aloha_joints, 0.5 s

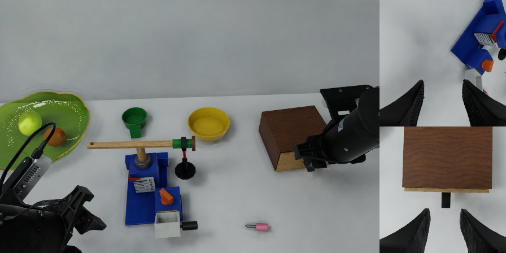R joints 15 97 -57 3 34 5, 361 -212 77, 38 5 -93, 12 -99 0, 37. L joints -9 68 -27 -34 32 -31, 220 185 92, 34 -35 -87, 62 -61 49, 47. Camera 8 25 540, 69 0 -72, -3 -100 -3
[-0.156, 1.185, -0.474, -0.596, 0.559, -0.549, 0.47, 0.254, 1.691, -0.994, 0.046, 0.598, 0.085, 0.37]

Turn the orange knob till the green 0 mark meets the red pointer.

[-0.482, 1.310, -0.670, -0.048, 0.551, -0.500, 0.40, 0.254, 1.691, -0.994, 0.047, 0.597, 0.082, 0.40]
